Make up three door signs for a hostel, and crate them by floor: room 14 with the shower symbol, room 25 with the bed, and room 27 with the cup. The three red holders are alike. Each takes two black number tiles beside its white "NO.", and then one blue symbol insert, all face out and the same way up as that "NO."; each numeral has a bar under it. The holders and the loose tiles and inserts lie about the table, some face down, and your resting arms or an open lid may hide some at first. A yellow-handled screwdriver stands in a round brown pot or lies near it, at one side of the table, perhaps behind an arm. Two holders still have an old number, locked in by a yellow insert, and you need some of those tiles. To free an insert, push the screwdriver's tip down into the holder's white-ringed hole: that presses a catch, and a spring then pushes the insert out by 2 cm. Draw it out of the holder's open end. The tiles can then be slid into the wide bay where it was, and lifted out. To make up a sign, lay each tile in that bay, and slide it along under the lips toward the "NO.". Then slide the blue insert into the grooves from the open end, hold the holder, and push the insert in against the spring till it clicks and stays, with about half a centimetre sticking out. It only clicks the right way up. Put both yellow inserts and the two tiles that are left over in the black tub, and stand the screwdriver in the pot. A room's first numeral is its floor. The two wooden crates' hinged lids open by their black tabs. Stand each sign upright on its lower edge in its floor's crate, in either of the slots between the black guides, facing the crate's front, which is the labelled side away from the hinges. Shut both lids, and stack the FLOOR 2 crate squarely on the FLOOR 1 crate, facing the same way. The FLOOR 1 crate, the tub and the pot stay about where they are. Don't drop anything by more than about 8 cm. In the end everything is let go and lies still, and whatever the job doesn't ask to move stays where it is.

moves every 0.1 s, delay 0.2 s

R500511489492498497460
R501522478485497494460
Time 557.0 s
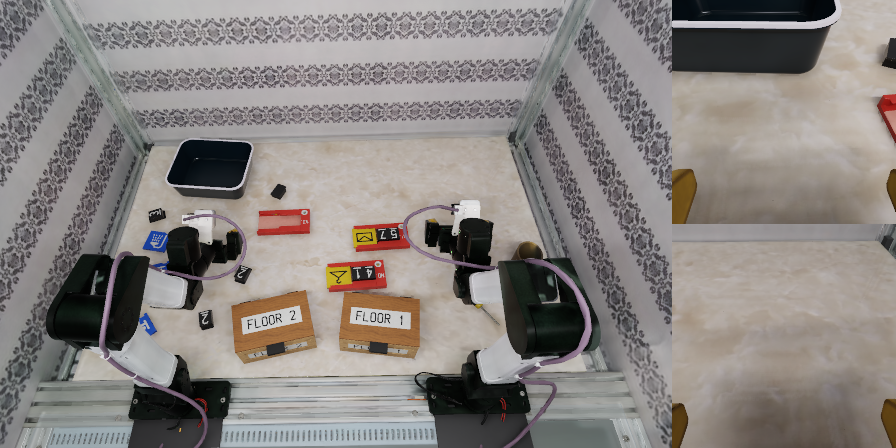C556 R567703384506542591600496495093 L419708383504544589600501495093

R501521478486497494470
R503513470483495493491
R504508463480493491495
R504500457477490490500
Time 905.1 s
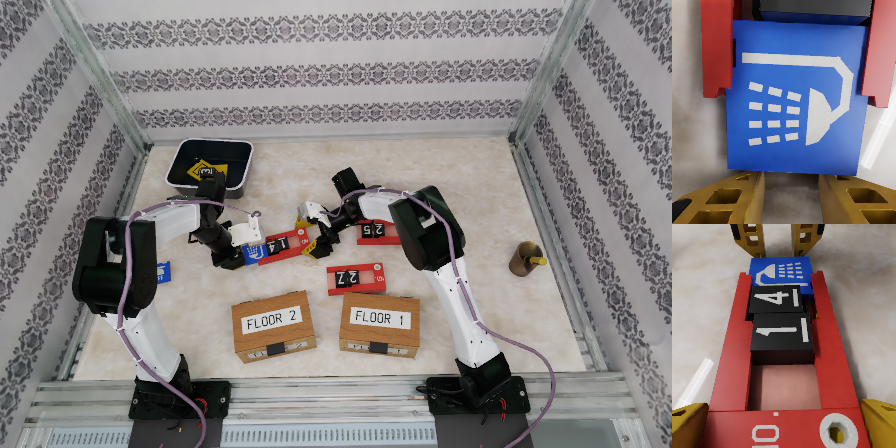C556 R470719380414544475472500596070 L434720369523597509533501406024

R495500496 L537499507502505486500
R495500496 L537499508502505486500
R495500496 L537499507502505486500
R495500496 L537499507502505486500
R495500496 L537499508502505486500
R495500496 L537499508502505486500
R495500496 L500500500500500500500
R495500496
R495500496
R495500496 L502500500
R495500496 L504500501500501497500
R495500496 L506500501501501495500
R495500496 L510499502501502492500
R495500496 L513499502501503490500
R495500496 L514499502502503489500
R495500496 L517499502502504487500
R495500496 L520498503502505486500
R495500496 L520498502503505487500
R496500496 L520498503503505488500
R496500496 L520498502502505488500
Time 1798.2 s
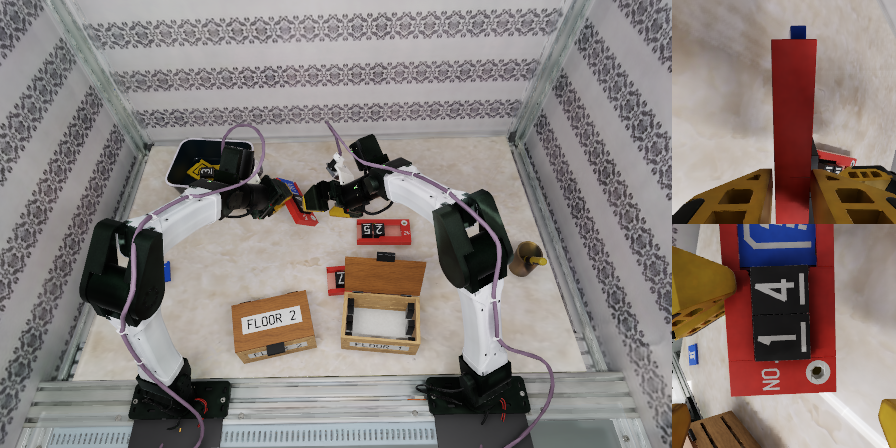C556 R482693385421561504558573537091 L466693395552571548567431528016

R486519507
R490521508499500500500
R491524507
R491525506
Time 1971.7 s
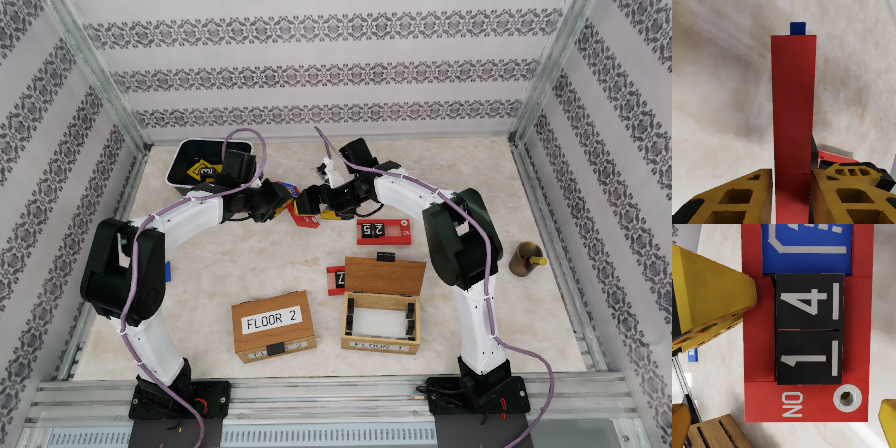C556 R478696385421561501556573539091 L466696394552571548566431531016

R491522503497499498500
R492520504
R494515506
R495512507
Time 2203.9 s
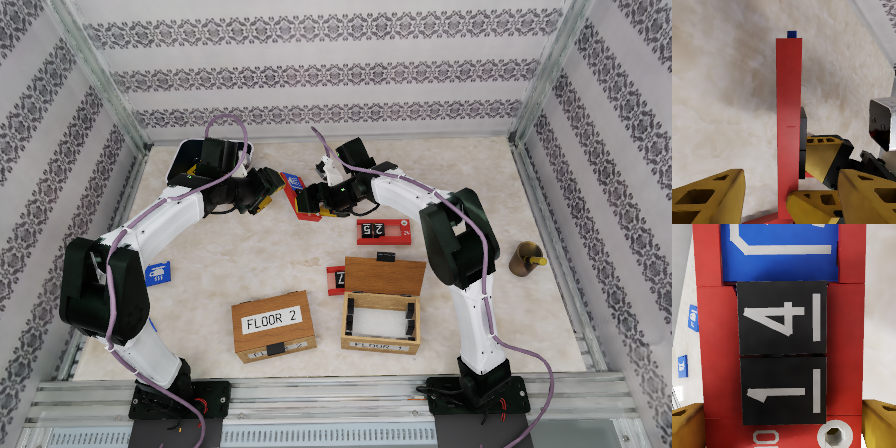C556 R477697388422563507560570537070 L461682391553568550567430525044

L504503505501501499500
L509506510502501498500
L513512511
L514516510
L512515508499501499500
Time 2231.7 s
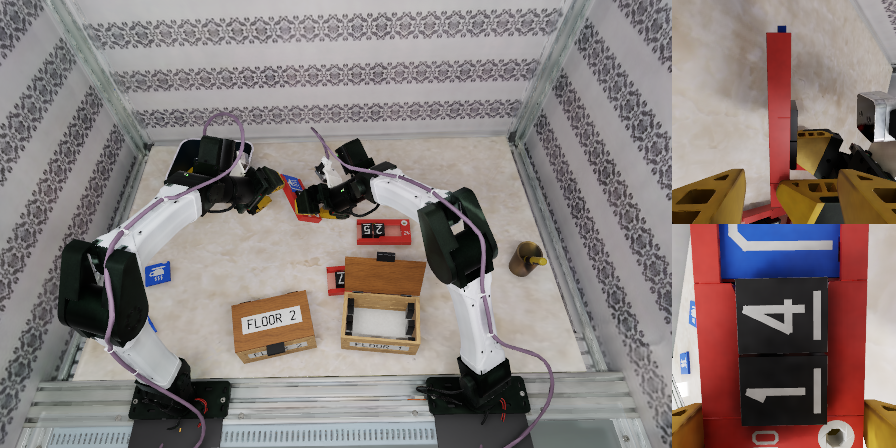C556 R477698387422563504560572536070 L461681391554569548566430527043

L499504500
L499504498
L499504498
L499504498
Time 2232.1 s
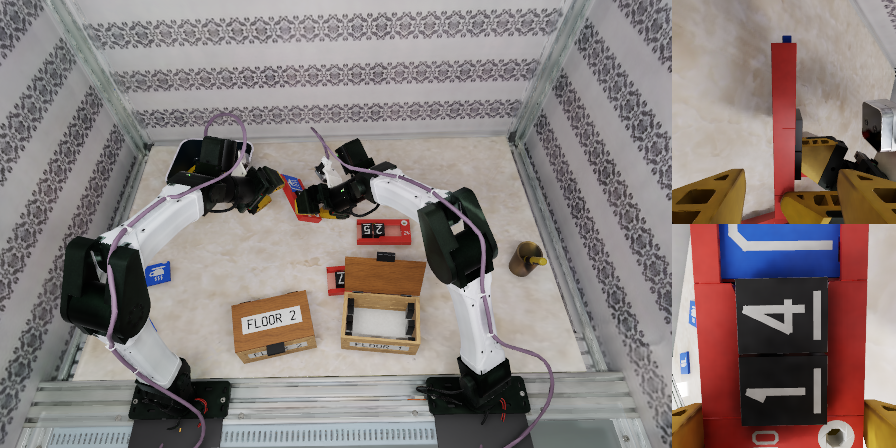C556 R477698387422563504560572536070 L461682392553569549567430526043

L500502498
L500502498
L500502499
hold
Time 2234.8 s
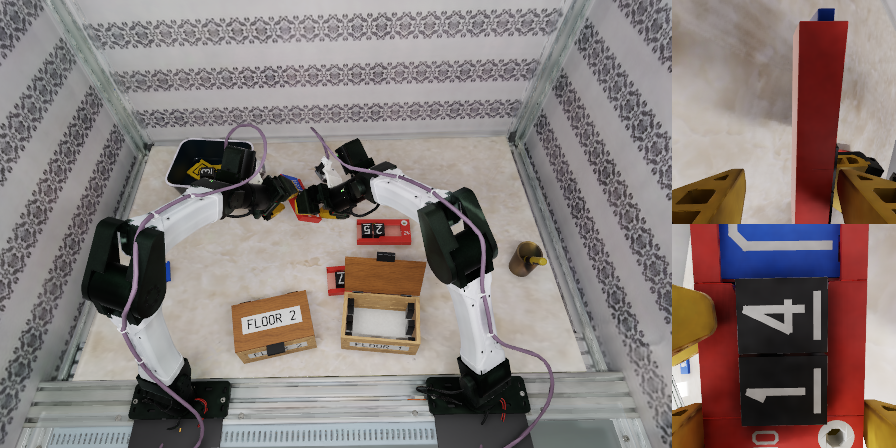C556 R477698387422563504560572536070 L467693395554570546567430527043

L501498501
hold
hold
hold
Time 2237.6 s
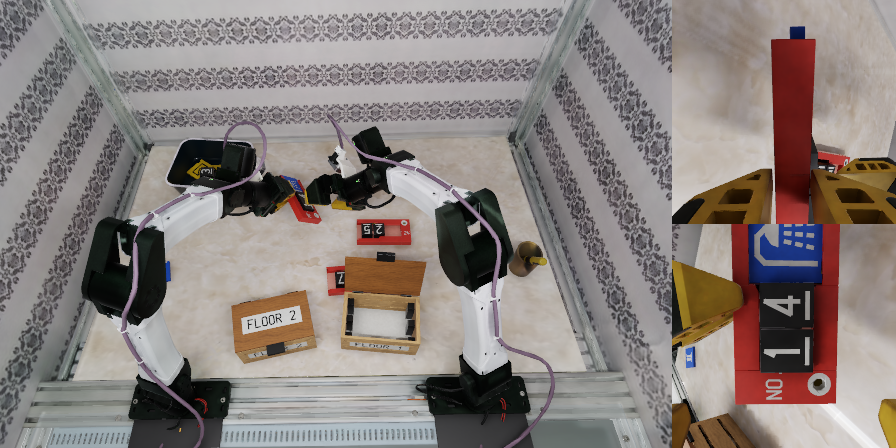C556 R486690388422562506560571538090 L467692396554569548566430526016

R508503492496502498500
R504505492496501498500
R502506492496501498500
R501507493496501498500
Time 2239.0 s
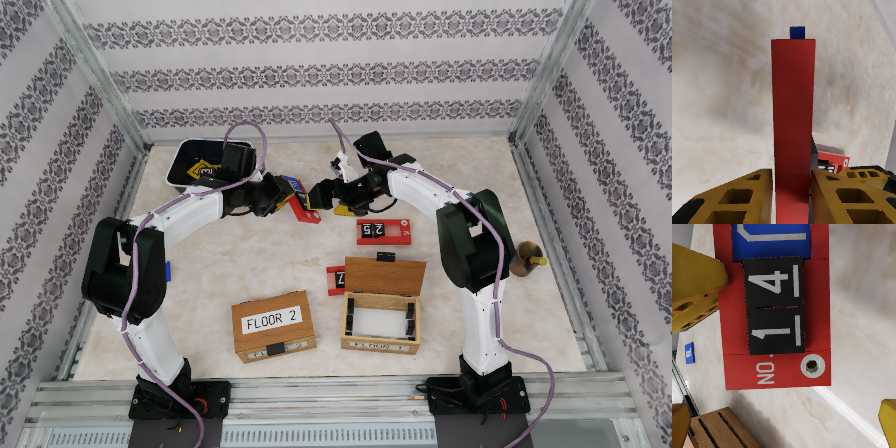C556 R487693385423564504561572534090 L467692396554569548566430526016

R500495502
R500495502
R500496501
R500498501
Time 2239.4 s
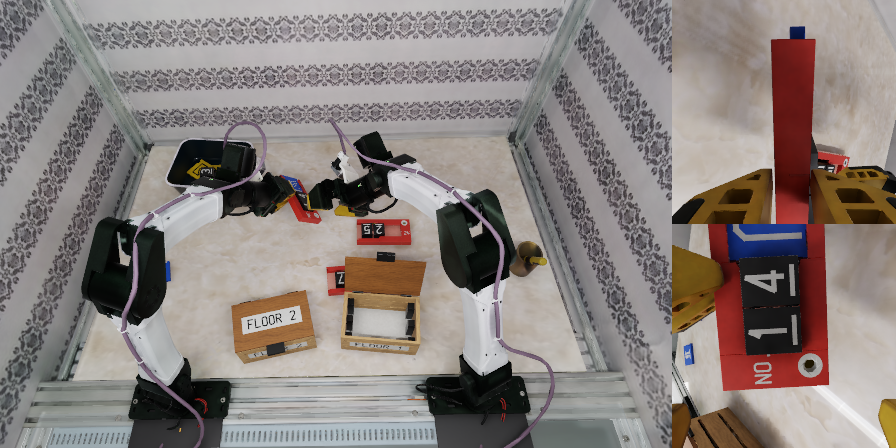C556 R487693386423564504562571534090 L468692396554569548566430526016

hold
hold
hold
R493504502500499501500
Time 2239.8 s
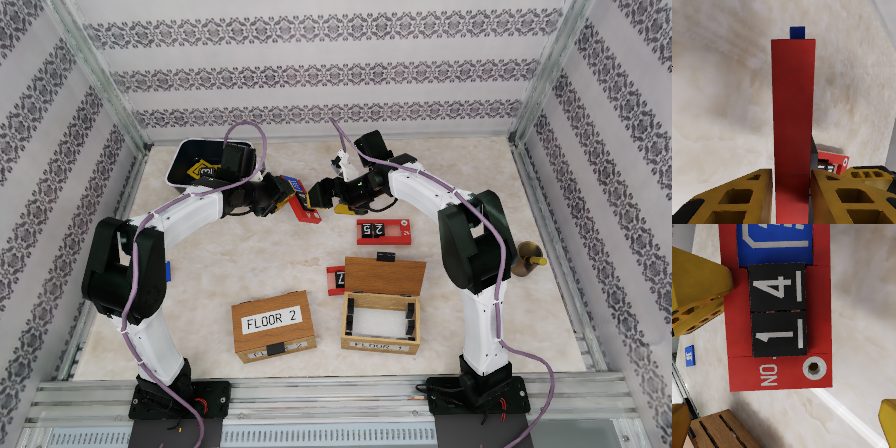C556 R487691386423563506561571535090 L468692396554569548566430526016

R486506505501499501500
R481510505
R480514505
R482518506499499501500
R485521508
R490522509
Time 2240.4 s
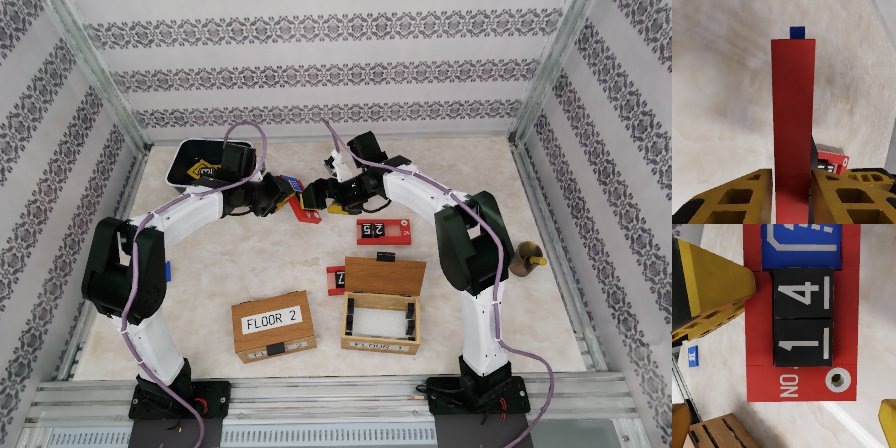C556 R482690385422562506559571538090 L468692396554569548566430526016

R490522507497500499500
R490520506
R489520506
R488521506
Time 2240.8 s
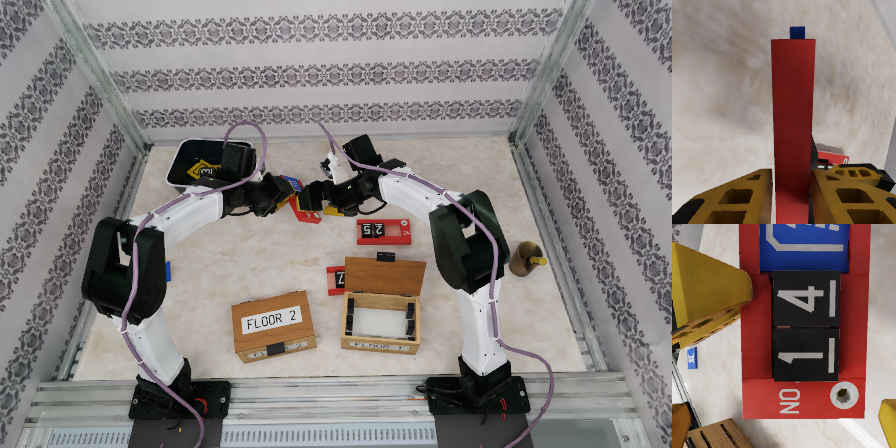C556 R480693385421562506559571538090 L468692396554569548566430526016

R490521506497500498500
R493519506497500498500
R495517507
R496515507
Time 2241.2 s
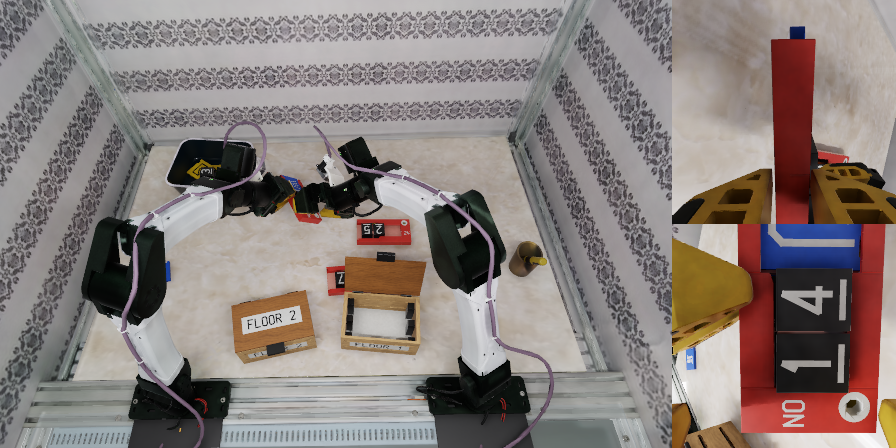C556 R478694385422562505559571538090 L468692396554569548566430526016

R496515507
R496516506
R497515504497500499500
R499513500497500499500
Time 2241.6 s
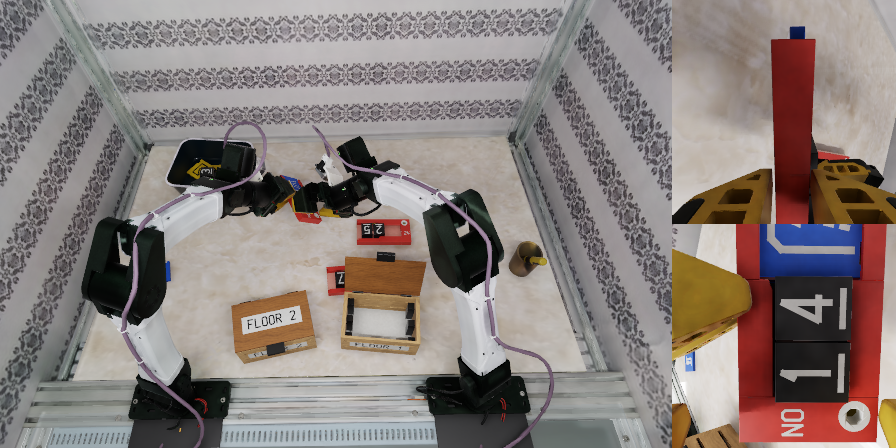C556 R477695386422562505559571538090 L467692396554569548566430526016

R500507500
hold
R499496500
R499497500
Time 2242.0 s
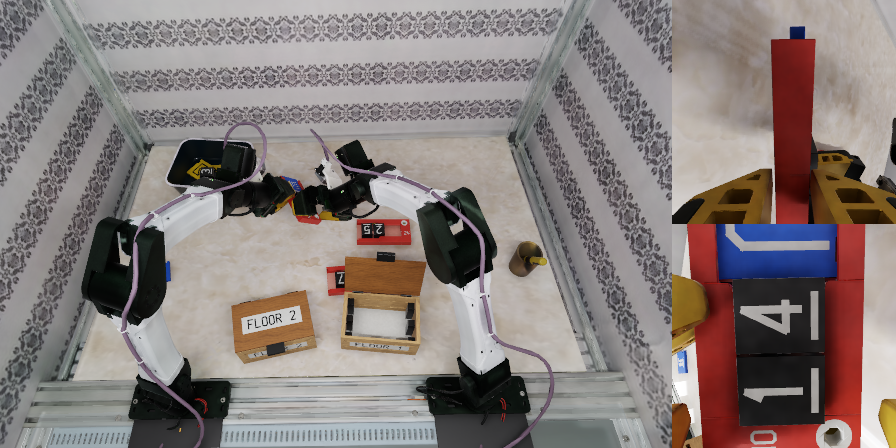C556 R477699387423563504560571536090 L467692396554569548566430526016

R500497500
R500497500
R500497500
R500497500
R499497500
R500497500
R500497500
R500498499
R500498499
R500498499500500500469
R500498500500500500469
R500498500500500500484
R500498500500500500491
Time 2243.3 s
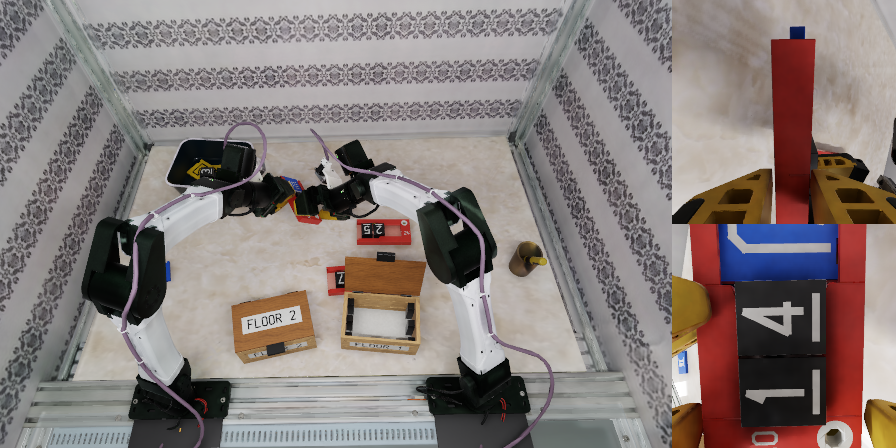C556 R477699387422563504560571536070 L467692396554569548566430526016

R500498500500500500490
R500498500500500500490
R500498500
hold
L500499501500500500522
L500499501500500500522
R500498500 L499500501500500501515
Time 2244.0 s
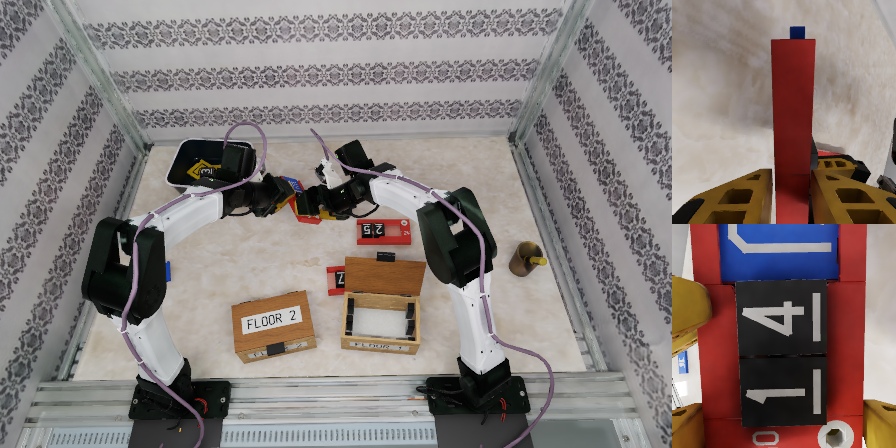C556 R477699387423563504560571536070 L468692396555569548566430526022

R499497501 L498503498
R499497502 L497506497
R499497501 L497506497497499501500
R499497501 L491503491496500502500
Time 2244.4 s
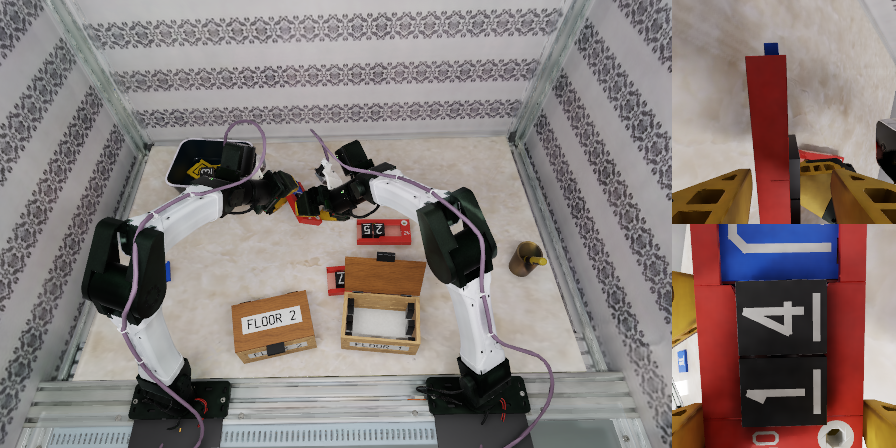C556 R477699386423564503560572535070 L468691397555567549566429524036

R499498501 L485500484494500503500
R499498501 L479491478495500503500
R499498501 L476485477496500502500
R499498501 L475487478496500502500
R499498501 L481499479495501503500
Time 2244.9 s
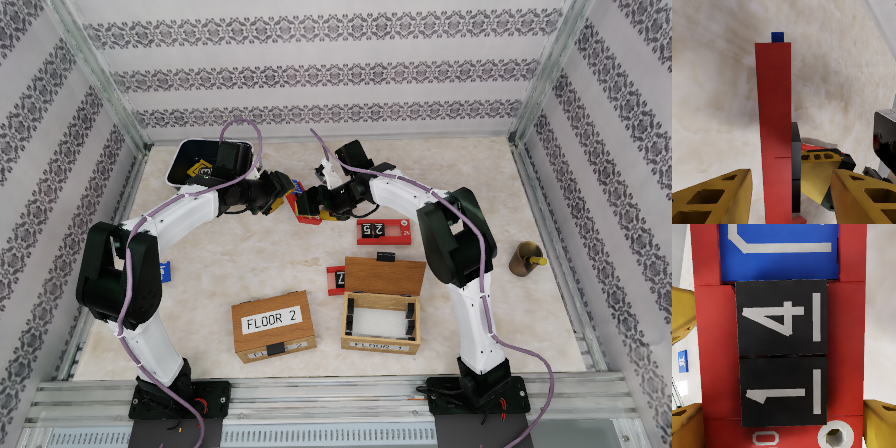C556 R477699386423564503560572535070 L465685394555568549565429526036

R499498501 L486506483495501504508
R499498501 L489508486496501504508
R499498501 L489505489497500503500
R499498501 L492508492498500503500
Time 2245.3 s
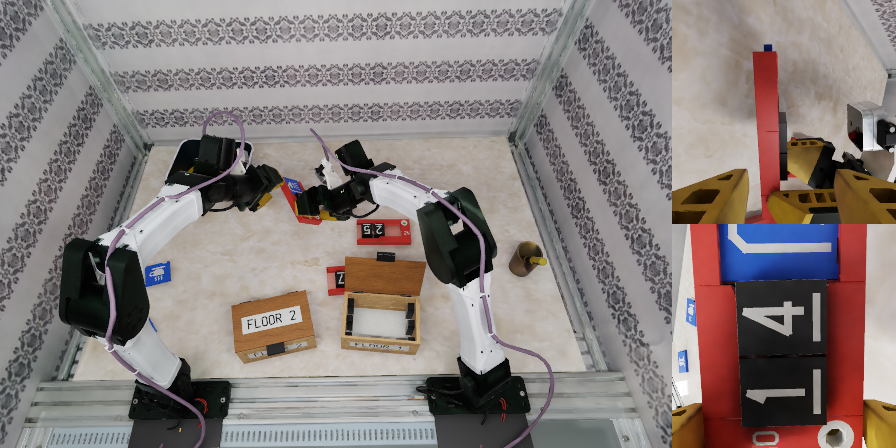C556 R477699386423564503560572535070 L461680392554567550565428526042

R499498501 L495513494497500503500
R499498501 L499518495496501503500
R499498501 L501521496496501503500
L502522497496501503500
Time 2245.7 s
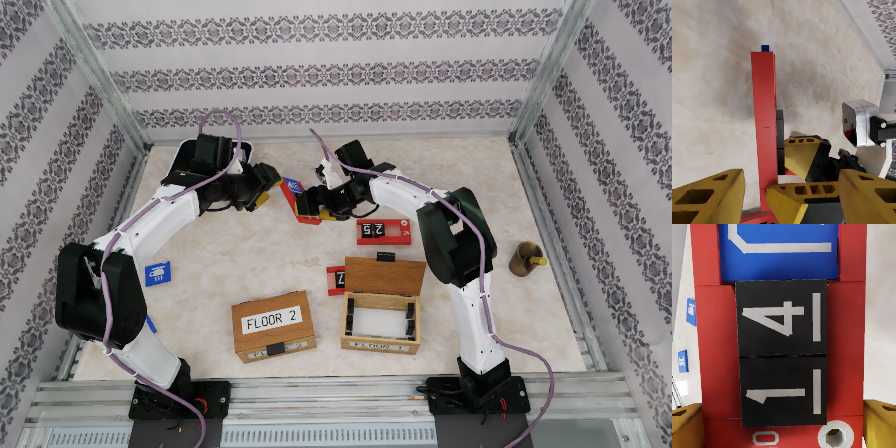C556 R477699386423563503560572535070 L460678391554567551565428525044

L501523498496501503500
L501523498496501503500
L501522498496501503500
L501522498496501503500
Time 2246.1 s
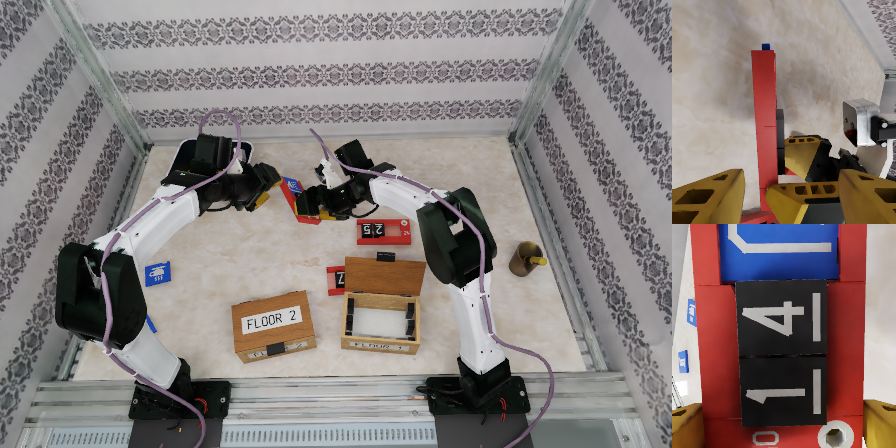C556 R477699387423563504560572536070 L460678391554567551565428525044

L501522498496501503500
L500521498497501503500
L499517498498500502500
L499511499
L499503501
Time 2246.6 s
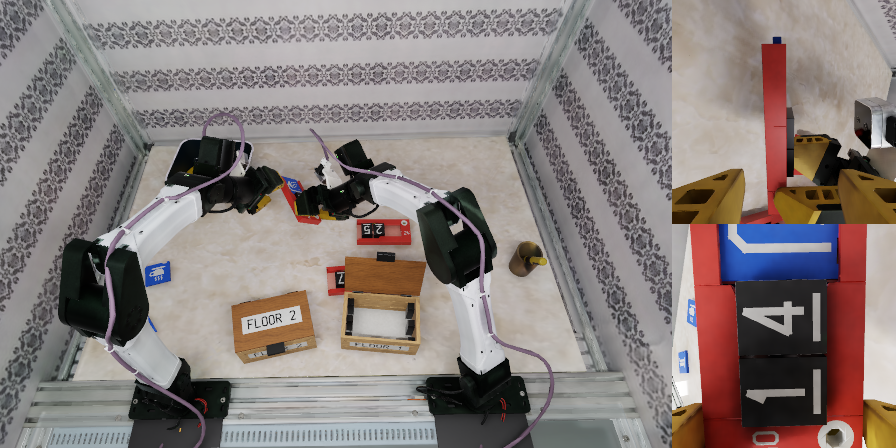C556 R477699387423563504560572536070 L461683390554569548566430527044

L499499502
hold
hold
hold
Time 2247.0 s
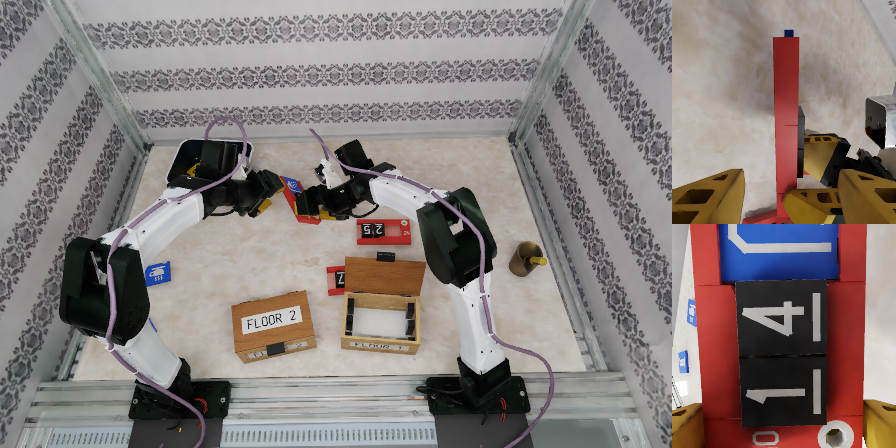C556 R477699387423563504560572536070 L461683391554569549566430527044

hold
L504504504
L509507509501500499500
L512512511
L513513511
L511510509500499498500
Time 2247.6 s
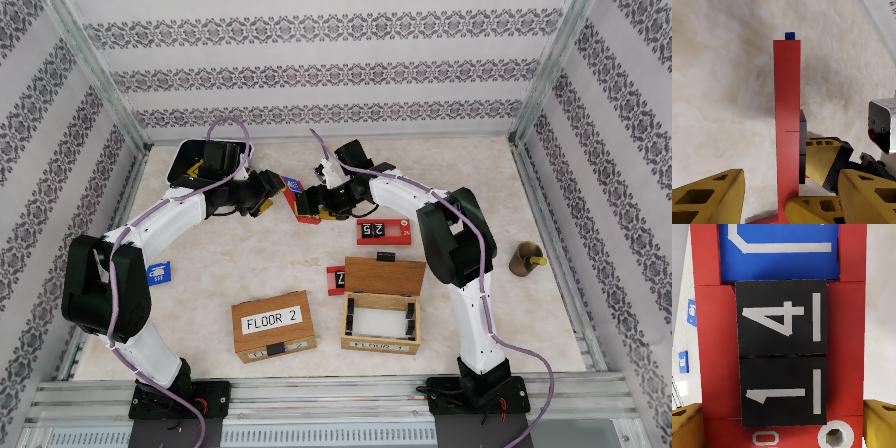C556 R477699387423563504560572536070 L462685392553569549567430526044

L509508508
L506505506
L504505505498498498500
L504505504498498499500
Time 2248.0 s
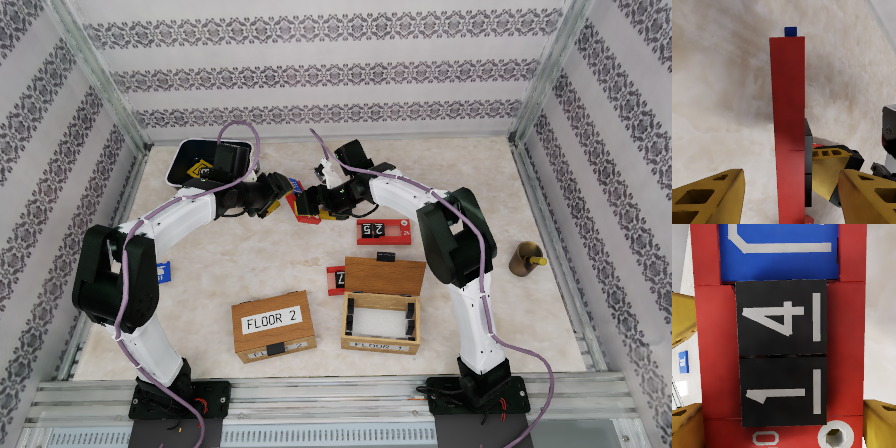C556 R477699387423563504560572536070 L465690394554569549567430524044

L505506504498498499500
L506506504
L506503504
L504501504
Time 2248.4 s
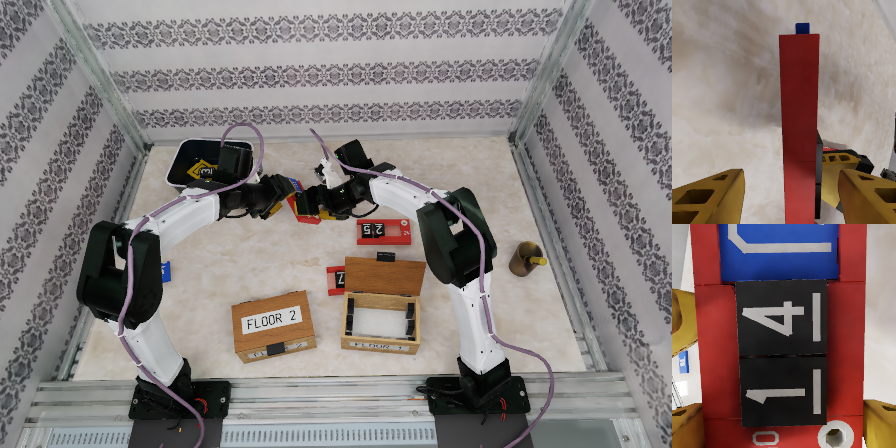C556 R477699387423563504560572536070 L466692394553570548568431525044

L502500503498498498500
L501500503498498498500
L501499502498498498500
L501498502498498498500
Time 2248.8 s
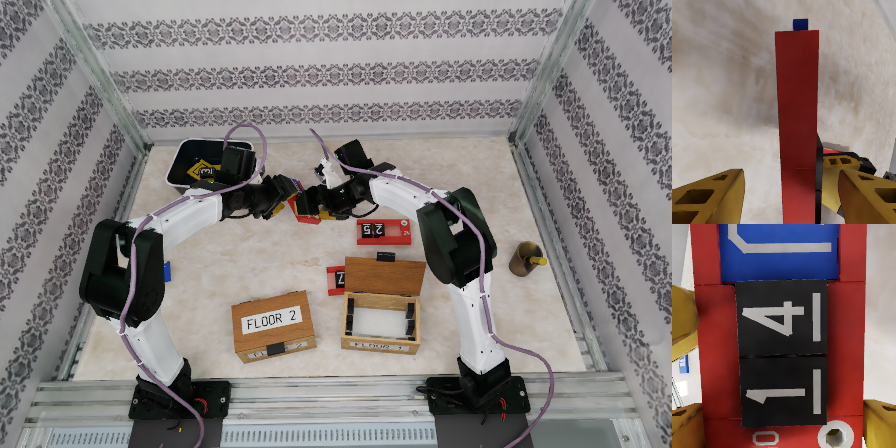C556 R477699387423563504560572536070 L467693395554570548568431525044

L501497502
L501497502
L501497503
L501496503
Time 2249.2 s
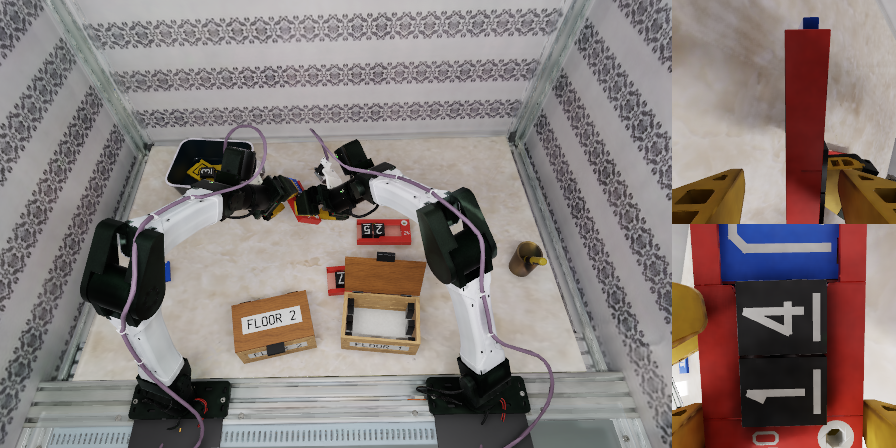C556 R477699387423563504560572536070 L467694395553570547567431527044

L500495502
L500497501
hold
hold
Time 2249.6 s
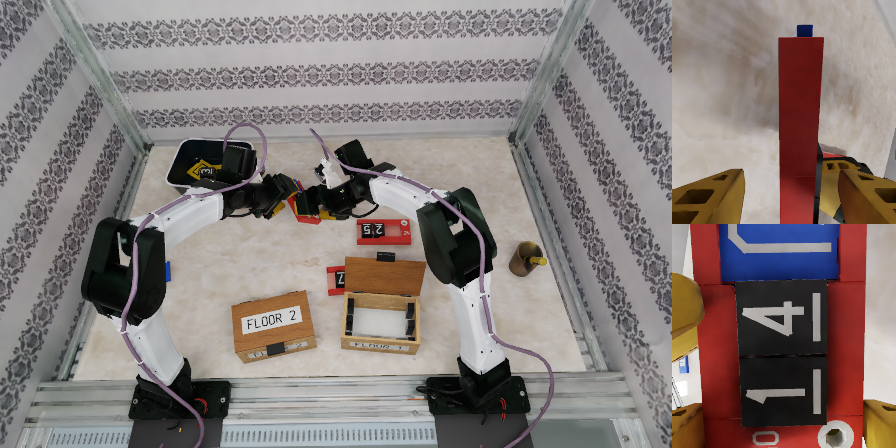C556 R477699387423563504560572536070 L467693396554569548566430527044

hold
L499500499500500501464
L499500499500500501464
L499500499500500500481
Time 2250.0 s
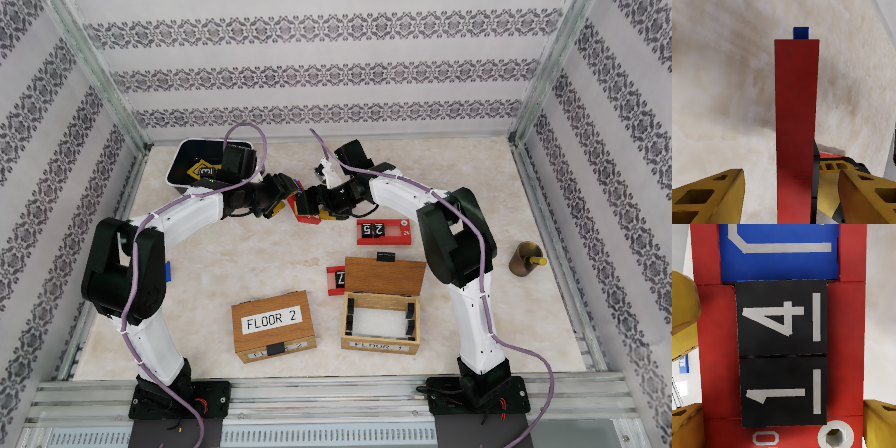C556 R477699387423563504560571536070 L467693396554569548566430527027

L499500499500500500493
L500500499500500500493
L500500499500500500493
hold
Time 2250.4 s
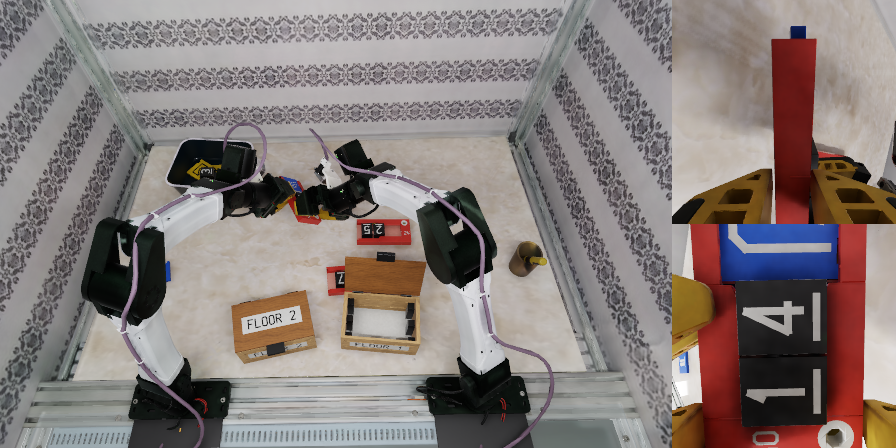C556 R477699387423563504560572536070 L467692396554569548566430527016

hold
R501500500500500500522
R501500500500500500522
R501501500500500500515
R502506498 L501498501
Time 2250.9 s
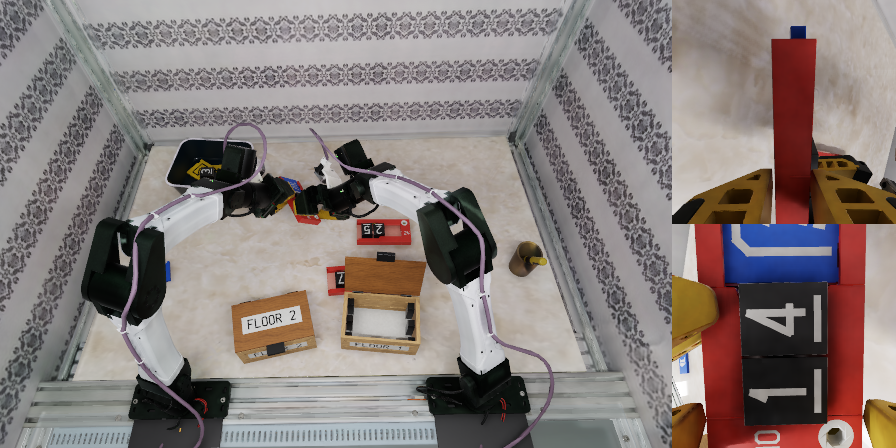C556 R477698387422563504560571536083 L467693395553570548566431528016

R502510497497500499500 L501497502
R503511497497500498500 L501497502
R511507494496499498500 L501497502
R520504492495499497500 L501497502
R528496491495499497500 L501497502
R532490490494499498500 L501497501
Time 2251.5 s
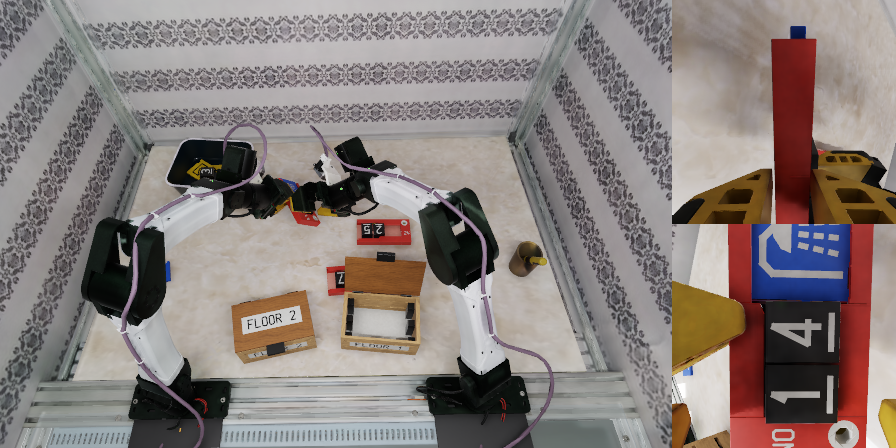C556 R477696387422562505559571539090 L467693395553571547567431529016

R532487489495499498500 L501498501
R525491488495498499500
R520496487495499499500
R517500488494500499500
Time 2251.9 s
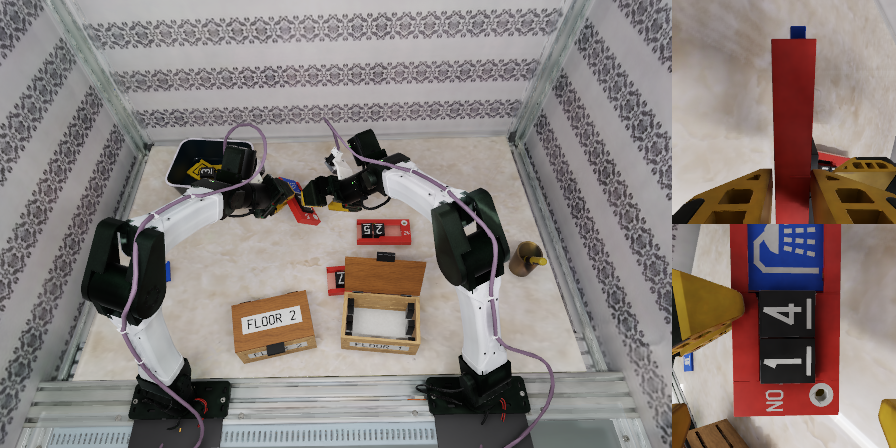C556 R485690388422563507560570538090 L467693396553570548566431528016

R515503489494501499500
R509508489494500499500
R504513488493499499500
R500516488493499499500
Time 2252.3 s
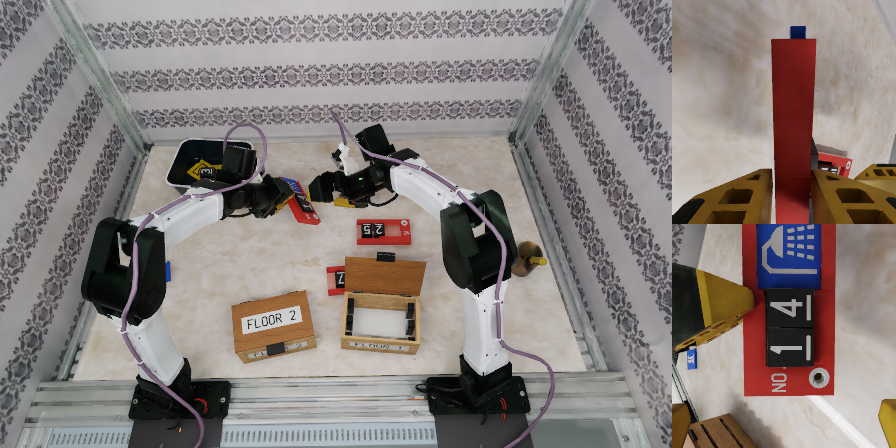C556 R487688388422562508560570539090 L467693396553570548566430528016

R498517488493499499500
R497518489493499499500
R496517490494499499500
R496516490494499499500
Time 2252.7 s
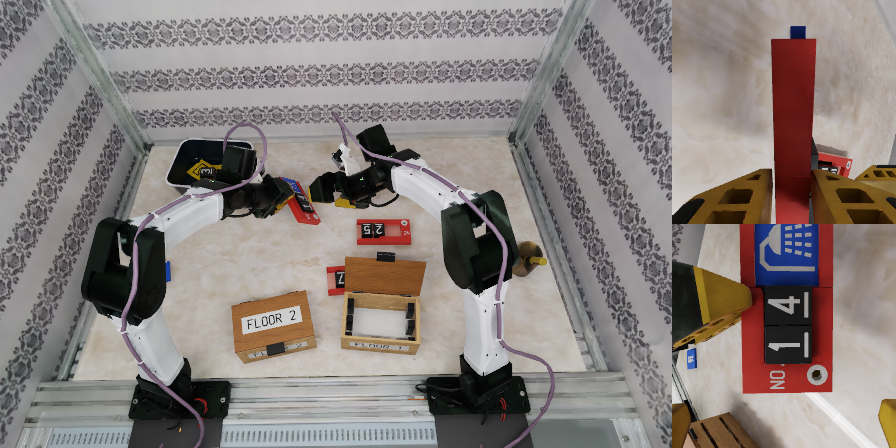C556 R487688388422562508560570538090 L467693396553570548566430528016

R498517491494499499500
R499517492494500499500
R500517493494500499500
R500517493494500499500
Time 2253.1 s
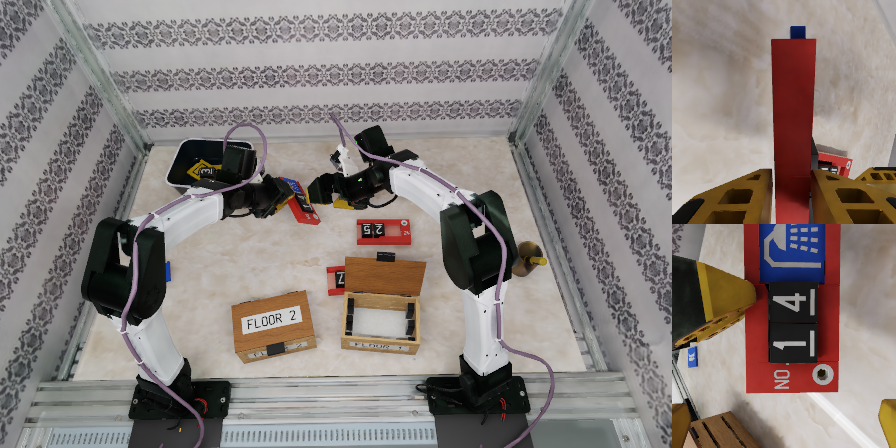C556 R486688387422562507560570538090 L467693396553570548566430528016

R500514493495500499500
R499511495496499499500
R499508497
R499506499
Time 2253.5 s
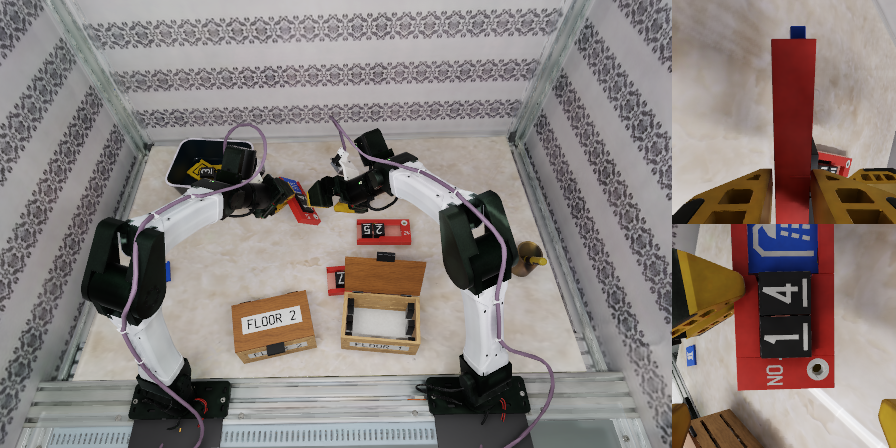C556 R487691386423563506561571536090 L467693396553570548566430528016

R500506499
R500506500
R500504500
R500502500
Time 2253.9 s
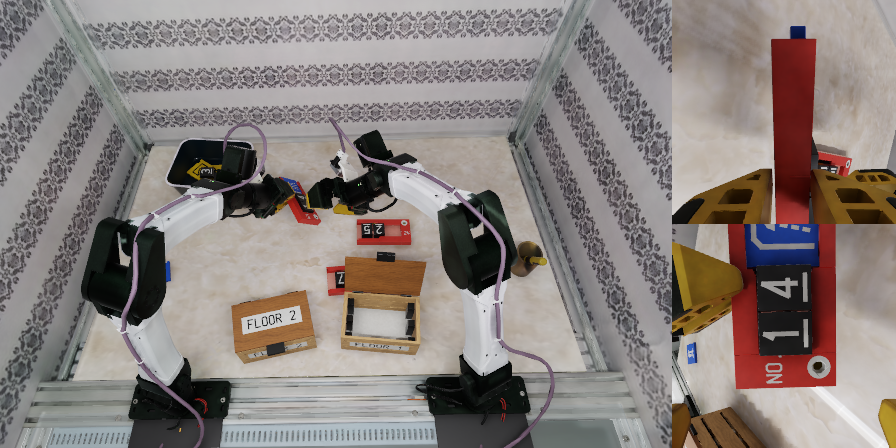C556 R486692385423563504560572535090 L467693396553570548566430528016

hold
R500498500
R500498500
R500498500
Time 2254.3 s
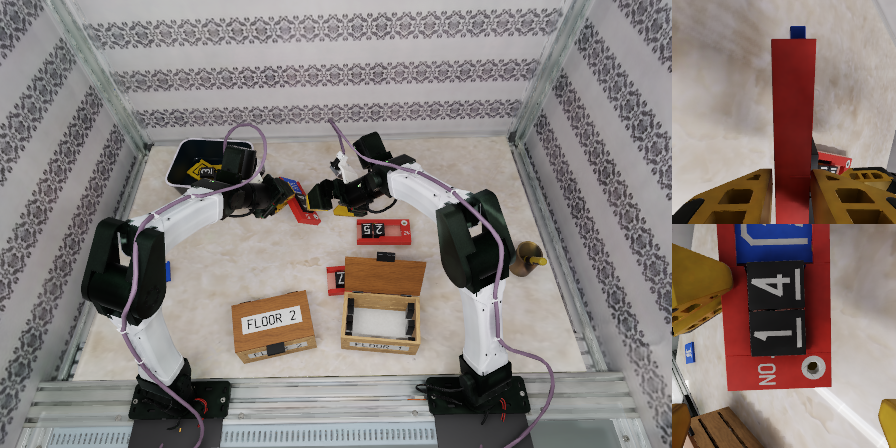C556 R486693385423564504561572535090 L467693396553570548566430528016

R500498500
R500497501
R500498501
R500498501
hold
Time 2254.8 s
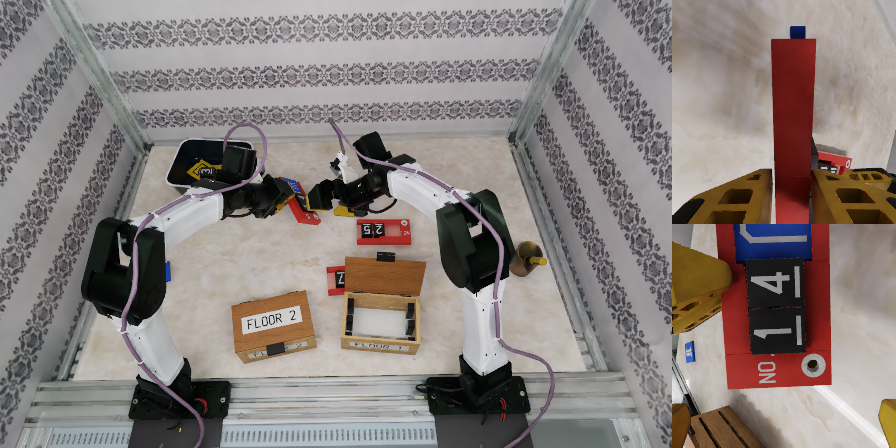C556 R486692385423564503561572535090 L467693396553570548566430528016

hold
R493502503501500501500
R486505506502501502500
R481509506
R480511506502500502500
R483509507
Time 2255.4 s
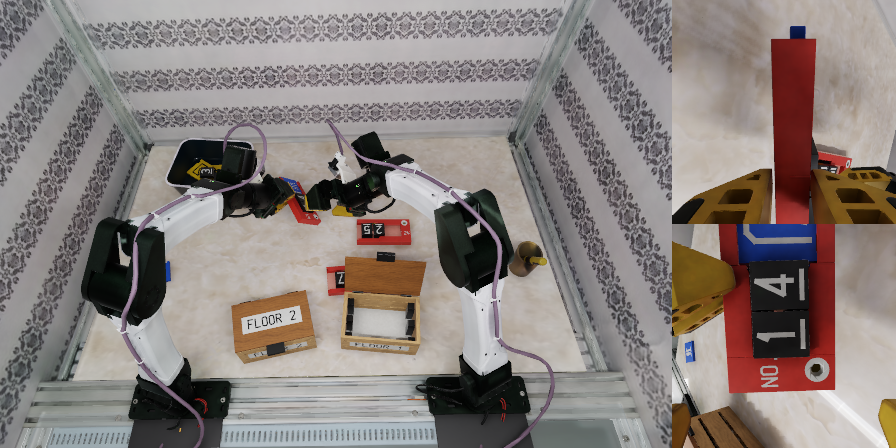C556 R484694385423563502560572535090 L467693396553570548566430528016

R487506509502502502500
R491501510503502502500
R491500510503502502500
R491501508503502501500
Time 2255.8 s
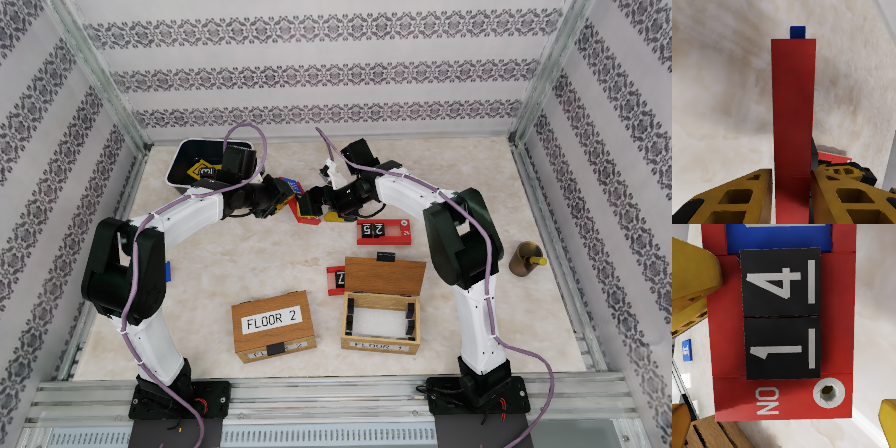C556 R480698384423563500559572535090 L467693396553570548566430528016

R490503507503502501500
R490505506
R492504507502502501500
R495503508502503500500
